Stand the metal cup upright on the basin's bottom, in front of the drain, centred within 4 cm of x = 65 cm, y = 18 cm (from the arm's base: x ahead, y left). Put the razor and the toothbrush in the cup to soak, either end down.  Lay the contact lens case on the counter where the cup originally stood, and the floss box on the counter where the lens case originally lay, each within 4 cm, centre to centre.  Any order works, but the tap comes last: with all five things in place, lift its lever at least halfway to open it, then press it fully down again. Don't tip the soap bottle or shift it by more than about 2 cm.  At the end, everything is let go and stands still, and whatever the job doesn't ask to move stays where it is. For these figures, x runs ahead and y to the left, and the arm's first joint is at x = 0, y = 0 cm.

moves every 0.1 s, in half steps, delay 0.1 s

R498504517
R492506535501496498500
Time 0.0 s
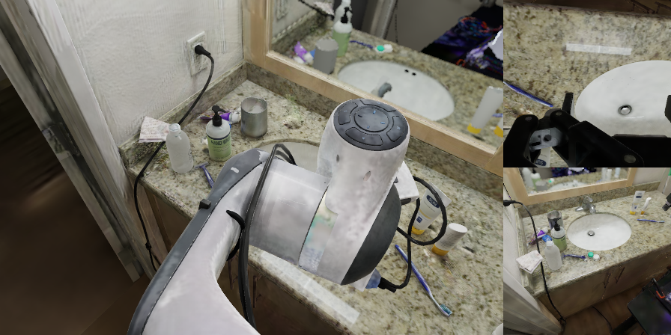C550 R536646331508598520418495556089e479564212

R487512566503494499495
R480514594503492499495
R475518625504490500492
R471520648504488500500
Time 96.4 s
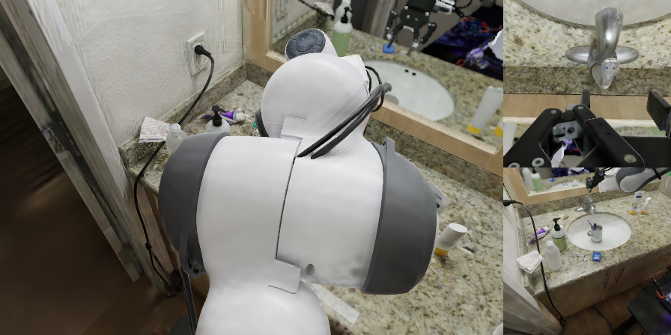C550 R554658426535583543422500563060e509564292

R503506506
R502506505
R501506507
R501506507
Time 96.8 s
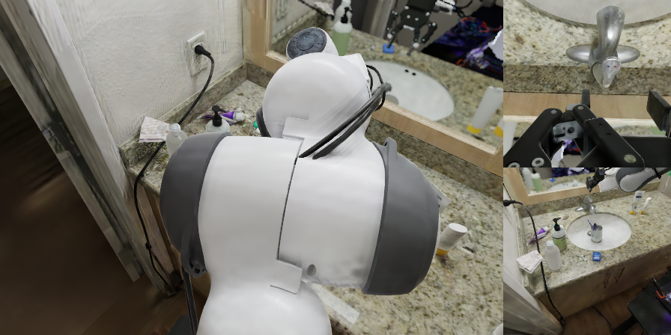C550 R555658426535583543422501563060e509564293

R501506507
R500504504
hold
hold
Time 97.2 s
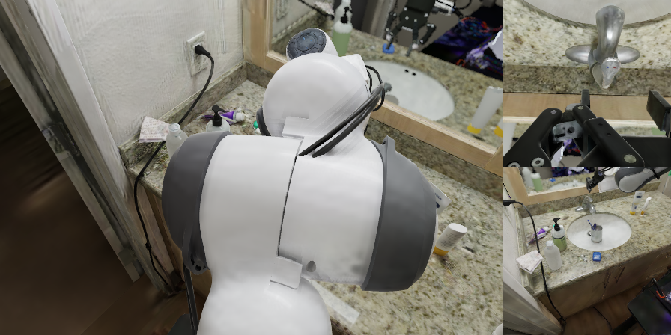C550 R555659427536583543422501563060e509565293

hold
hold
hold
hold
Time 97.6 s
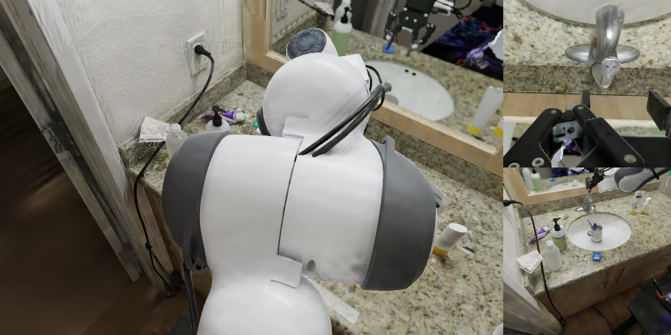C550 R555659427536583543422501563060e509565293

hold
hold
hold
hold
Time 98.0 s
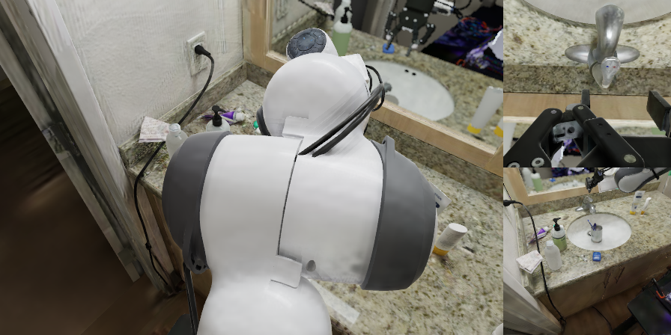C550 R555659427535583543422501563060e509565293

hold
hold
hold
hold
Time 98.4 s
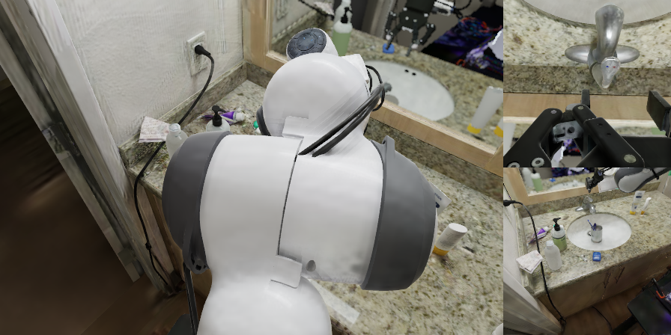C550 R555659427535583543422501563060e509565293

done
